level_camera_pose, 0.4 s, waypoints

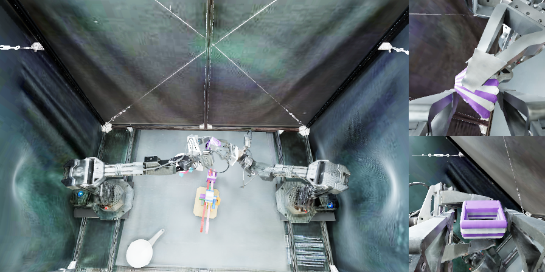R 46 901 404, -83 -36 41, 4 71 71, 60. L 43 911 408, 71 38 60, 23 68 -70, 44. Camera 1240, 1 90 44, 100 -1 0
R512725351417464541504571571060 L511728352571538560523568430044

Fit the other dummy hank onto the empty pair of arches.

R510724352417463541504570571061 L511727352571537560523568430000
